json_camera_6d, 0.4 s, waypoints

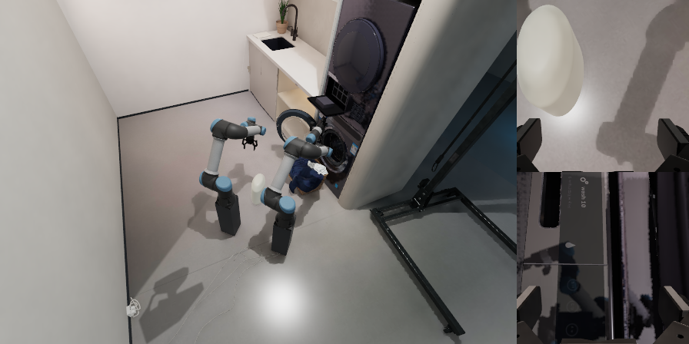R 593 -455 2101, 60 -66 45, -11 -62 -78, 85. L -87 -217 2311, -9 91 41, -98 -16 14, 85. Camera 2073, 0 -67 -74
{"right": {"position": [0.593, -0.455, 2.101], "rotation": [-0.792, -0.416, 0.447, -0.112, -0.621, -0.776], "gripper": 0.085}, "left": {"position": [-0.087, -0.217, 2.311], "rotation": [-0.193, 0.391, -0.900, -0.977, -0.162, 0.139], "gripper": 0.085}}

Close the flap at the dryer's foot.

{"right": {"position": [0.583, -0.434, 2.071], "rotation": [-0.774, -0.384, 0.503, -0.220, -0.581, -0.783], "gripper": 0.085}, "left": {"position": [-0.087, -0.218, 2.311], "rotation": [-0.193, 0.391, -0.900, -0.977, -0.161, 0.140], "gripper": 0.085}}
